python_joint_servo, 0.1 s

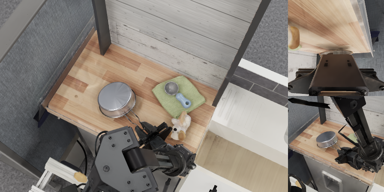R joints -39 19 47 65 68 23, 233 -20 47, 36 78 -50, -91 42 0, 13. Camera 0 -144 874, 34 18 -92, 46 -89 0
arm.servo_j([-0.678, 0.324, 0.814, 1.129, 1.183, 0.405])
arm.gripper.move(0.013)

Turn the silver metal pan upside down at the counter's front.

arm.servo_j([-0.672, 0.384, 0.806, 1.107, 1.087, 0.378])
arm.gripper.move(0.000)
